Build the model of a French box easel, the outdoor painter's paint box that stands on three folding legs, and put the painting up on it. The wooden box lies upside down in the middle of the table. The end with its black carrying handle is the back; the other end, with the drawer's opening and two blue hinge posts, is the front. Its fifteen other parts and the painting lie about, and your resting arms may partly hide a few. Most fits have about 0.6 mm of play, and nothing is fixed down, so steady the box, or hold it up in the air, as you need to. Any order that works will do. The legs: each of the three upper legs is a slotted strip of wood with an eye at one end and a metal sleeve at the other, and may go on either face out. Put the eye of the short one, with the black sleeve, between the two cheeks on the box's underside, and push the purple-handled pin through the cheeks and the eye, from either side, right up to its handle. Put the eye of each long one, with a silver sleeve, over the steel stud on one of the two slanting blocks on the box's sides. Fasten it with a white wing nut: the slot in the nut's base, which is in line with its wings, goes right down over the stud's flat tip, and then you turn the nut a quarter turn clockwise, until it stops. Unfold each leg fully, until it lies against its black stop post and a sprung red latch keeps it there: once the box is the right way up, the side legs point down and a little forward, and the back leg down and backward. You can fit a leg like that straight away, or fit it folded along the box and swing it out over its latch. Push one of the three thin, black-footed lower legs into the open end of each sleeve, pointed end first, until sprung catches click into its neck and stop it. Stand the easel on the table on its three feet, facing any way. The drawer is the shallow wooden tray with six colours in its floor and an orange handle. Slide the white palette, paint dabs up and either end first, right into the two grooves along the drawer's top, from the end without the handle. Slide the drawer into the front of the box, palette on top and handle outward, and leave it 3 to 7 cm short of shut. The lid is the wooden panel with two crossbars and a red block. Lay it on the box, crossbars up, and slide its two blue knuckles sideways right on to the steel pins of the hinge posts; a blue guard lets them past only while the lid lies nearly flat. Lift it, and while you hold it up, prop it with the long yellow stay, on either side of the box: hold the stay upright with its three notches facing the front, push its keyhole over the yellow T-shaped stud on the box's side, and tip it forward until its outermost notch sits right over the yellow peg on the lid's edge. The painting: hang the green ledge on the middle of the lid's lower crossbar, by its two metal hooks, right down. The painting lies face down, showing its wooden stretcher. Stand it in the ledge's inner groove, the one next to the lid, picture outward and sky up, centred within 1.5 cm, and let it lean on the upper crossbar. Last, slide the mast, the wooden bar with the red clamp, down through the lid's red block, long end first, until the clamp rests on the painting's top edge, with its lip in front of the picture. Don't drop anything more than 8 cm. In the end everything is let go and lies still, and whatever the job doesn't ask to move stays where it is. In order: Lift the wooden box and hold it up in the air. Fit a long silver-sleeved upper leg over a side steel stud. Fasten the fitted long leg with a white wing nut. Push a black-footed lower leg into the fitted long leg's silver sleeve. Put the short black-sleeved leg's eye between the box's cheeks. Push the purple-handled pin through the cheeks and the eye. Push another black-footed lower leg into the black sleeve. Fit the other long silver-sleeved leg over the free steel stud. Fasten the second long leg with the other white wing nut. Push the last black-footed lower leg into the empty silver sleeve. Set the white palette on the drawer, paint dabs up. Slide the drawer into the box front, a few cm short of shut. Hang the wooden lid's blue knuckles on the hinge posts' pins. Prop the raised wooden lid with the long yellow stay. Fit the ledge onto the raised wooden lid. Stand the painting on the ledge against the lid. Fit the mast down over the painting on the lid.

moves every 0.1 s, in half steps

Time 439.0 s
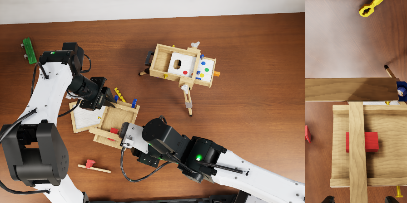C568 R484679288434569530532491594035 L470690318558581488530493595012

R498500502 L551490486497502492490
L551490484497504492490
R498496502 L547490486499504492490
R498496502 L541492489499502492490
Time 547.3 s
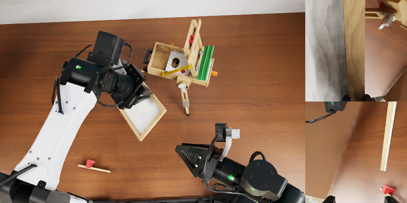C568 R516653279417522551542585532034 L499662316562577512560443556009

L535428465514522479491
L537428463514522479491
L533426463514522479491
L531428466512520479491
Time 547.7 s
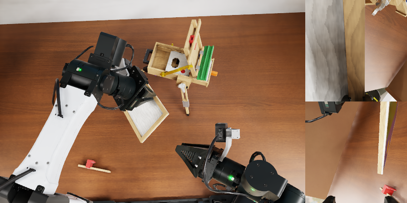C568 R516653279417522551542585532034 L501660314565575510562440550009

L530428468512520479491
L530428468512518479491
L530428468514518479491
L528430470512516479491
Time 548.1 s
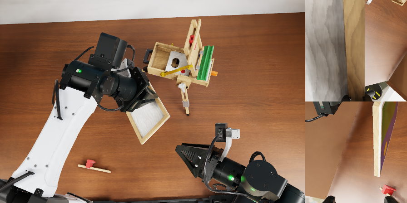C568 R516653279417522551542585532034 L502658312567574509563438547009

L524434472511514481491
L522440476511512483491
L522442478509512483491
L520442478509512483491
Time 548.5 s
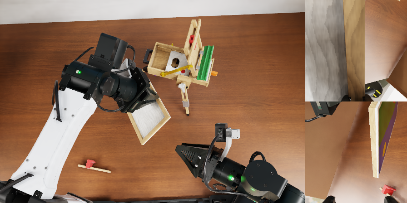C568 R516653279417522551542585532034 L503656311568573509563436545009

L520442478509510483491
L517450481507508485491
L511466487505506490491
L506486494500504494491
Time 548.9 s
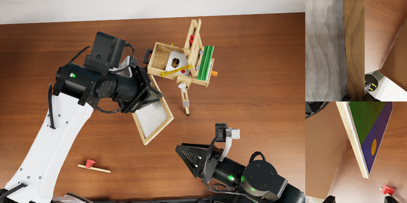C568 R516653279417522551542585532034 L505649309573568509560430540009

hold
L502504502
L500504504
L500506504
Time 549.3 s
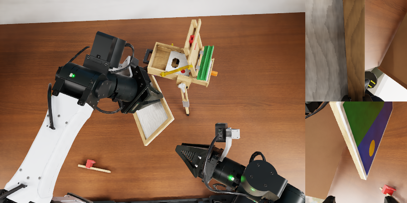C568 R516653279417522551542585532034 L505649308574567508559430540009

L500506504
L500508504
L498506504
L498506504
L500506504
L498506502
L498502502
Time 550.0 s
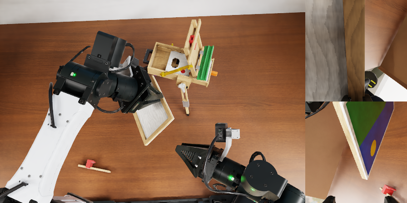C568 R516653279417522551542585532034 L505649308574567508560430540009

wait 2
R508474501507496487500 L499498508516506501491
R518448503514494475500 L499494516530512500491
R516418505524490468500 L500496520540518499491
R510402505530482468500 L495504516542520503491
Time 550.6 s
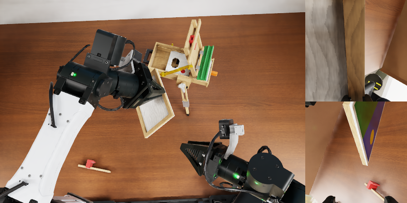C568 R520649279421534551555577533034 L507648312575565512561425526009

R505416508531478466500 L493510511544520503491
R501424510531476464500 L493508509548522504491
R499428508531472464500 L492506505548522504491
R497428512529470464500 L490504505551520506491
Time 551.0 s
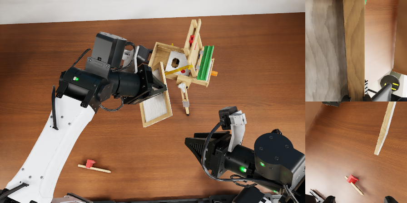C568 R521640281426546548566559545034 L508649314577561518562421500009

R497430516529468466500 L488506505549520506491
R493434519529464466500 L488508505549518506491
R491438519530460468500 L488508507551518506491
R490440521530458470500 L486508507551516508491
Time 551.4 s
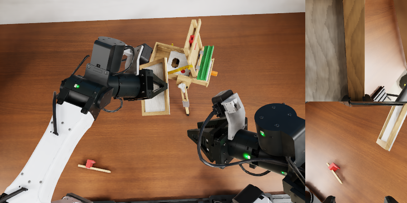C568 R522633285430558542570540559034 L509650316579556524561425474009

R480452530528458472500 L484506505551516510491
R471466536526456474500 L482506505551516510491
R476476526519466483500 L482506505551514510491
R485482511515478493500 L482508505551514510491
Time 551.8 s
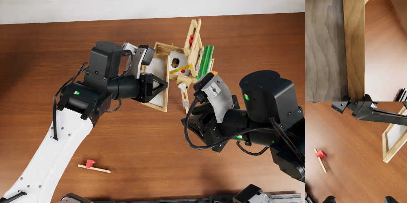C568 R518631291433566534563526573034 L509651318581551529559436450009

R494480498510488501500 L482508505551512510491
R498474494508492505500 L482506505553512510491
R498474496506494506500 L482506503551512512491
R498476496506496506500 L480508502551512512491
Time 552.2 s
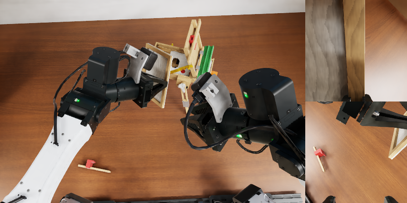C568 R518630290432565534560523576034 L508651319582545535555454430009

R498482496504498504500 L480506502553510512491
R498492498 L480508500553510514491
R498494498 L482506497551508514491
L480506498551508514491
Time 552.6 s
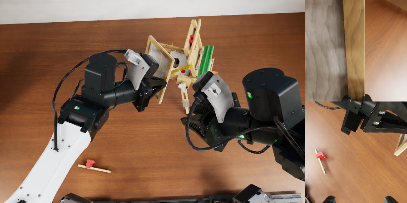C568 R518628290431564535560523577034 L508651319583539540550476417009

L480506498551506514491
L480508498551506514491
L480508496551504514491
L478508496551504516491
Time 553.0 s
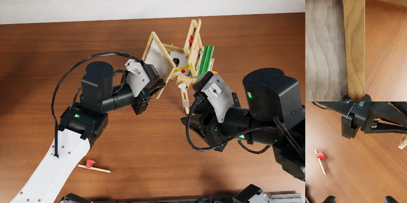C568 R518628290431563535560523577034 L507652319584532544546501411009

L477508494551504516491
L477508494553502516491
L477508492551502516491
L477510492551500516491
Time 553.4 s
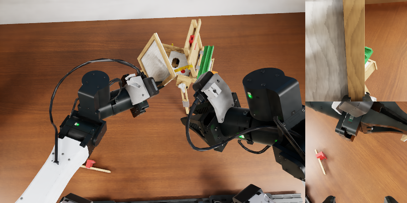C568 R518628290431563535560523577034 L506652318585524547541528413009

L477508492551500516491
L475510490550498518491
L475510490550498518491
L475508490551496516491
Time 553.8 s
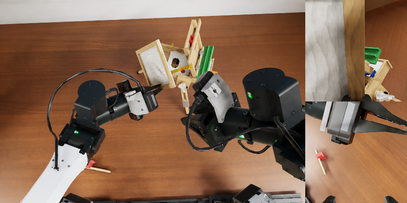C568 R518628290431563535560523577034 L505652316585517550535553423009

L475510488551496516491
L475512486550494518491
L475512486550494518491
L475510486550494518491
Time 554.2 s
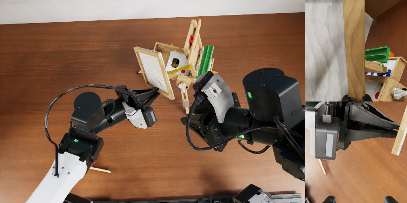C568 R518628290431563535560523577034 L503652314585509552530574440009

L475512486549492516491
L475512484549492516491
L475512482545490517491
L475512484541490515491
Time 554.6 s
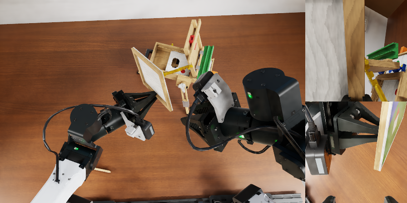C568 R518628290431563535560523577034 L502652310585500553524589461009

L477510488535490513491
L477512490531488512491
L477512490529488512491
L477512488531488510491
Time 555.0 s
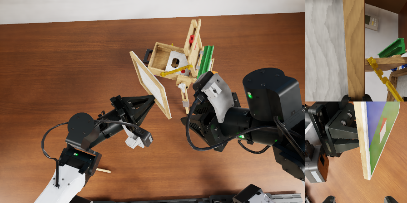C568 R518628290431563535560523577034 L500652308584495554519596478009

L479510494523490506491
L482514497510490505491
L484512501502490502491
L484510501500492500491
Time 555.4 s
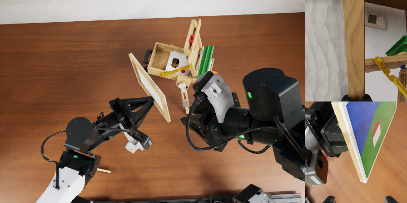C568 R518628290431563535560523577034 L500652307584493554517598486009

L484512503498492500491
L484512503498492500491
L488510501498492500491
L492506501
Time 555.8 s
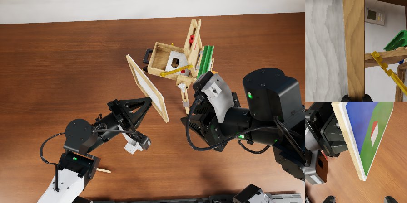C568 R518628290431563535560523577034 L498653307583494556517598486009

L496504502
L498502502
hold
hold
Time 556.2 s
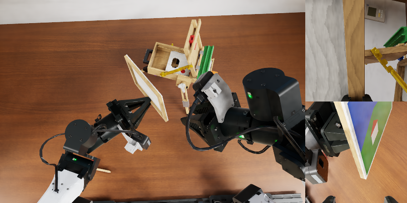C568 R518628290431563535560523577034 L498653308582494557517598486009

hold
hold
R486510505505512492500
R473520508513524485500
R469530518516538477500
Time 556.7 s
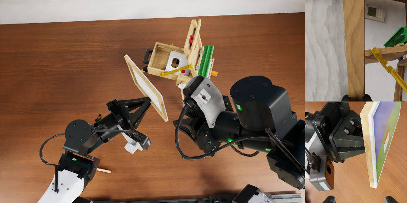C568 R512627288432563538560517578034 L498653307582494557517598486009

R480548530514550471500
R485552541516558469500
R489552545518558471500
R499538542516548479500
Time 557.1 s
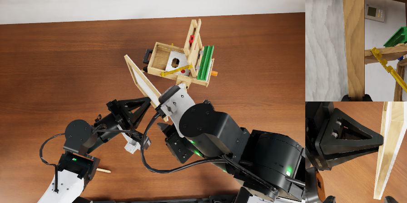C568 R506633290450568554575502566034 L498653307582494557517598486009

R511530541513536487500
R513524539510524493500
R510526527504516494500
R508528521501510492500
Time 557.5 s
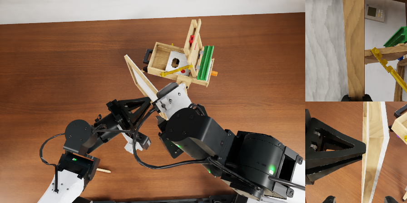C568 R506634293457566562581498559034 L498653307582494557517598486009

R504530520499508492500
R502532520500506494500
R502536522500506494500
R502536522497506492500
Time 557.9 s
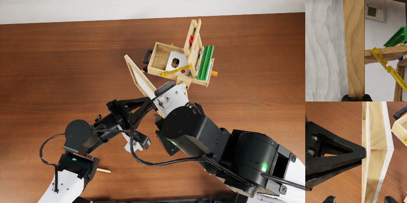C568 R505635295457565563582498558034 L498653307582494557517598486009

R504534520497504492500
R503530516497504492500
R505528512497502492500
R505526508497502492500
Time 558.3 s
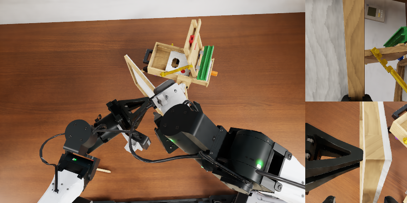C568 R505636296458565563582498557034 L498653307582494557517598486009

R507526508497502492500
R507524508497502492500
R505524508497502492500
R505520508
R504512504
